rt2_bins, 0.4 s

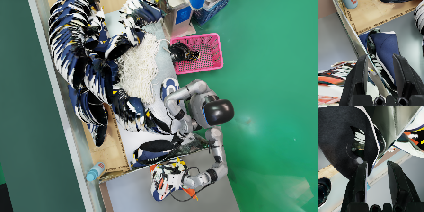R 242 157 144, 60 54 -58, -17 80 57, 24. L 331 247 279, 76 -38 -54, -44 -90 0, 30. Camera 263 -59 1322, -1 -4 -100, -96 28 0

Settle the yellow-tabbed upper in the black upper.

0 128 130 127 129 126 130 184 128 128 128 128 128 128 165
